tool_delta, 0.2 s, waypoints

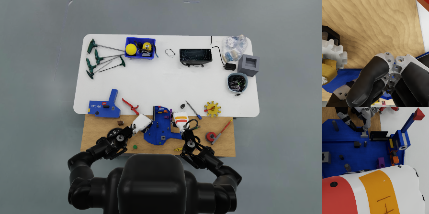R 67 1241 305, -63 75 19, 9 -17 98, 12, tips -40 132 182, -44 169 202, -46 125 145, -65 132 133, -87 137 128. L -60 1299 270, 51 85 -12, 52 -20 83, 0, tips 37 118 195, 39 156 206, 41 119 149, 61 124 139, 84 127 136. Camera 1306, 0 96 29, 100 0 0

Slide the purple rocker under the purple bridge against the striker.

R490496513500500501488i500500500 L502493504502501500499i500500500m500500500
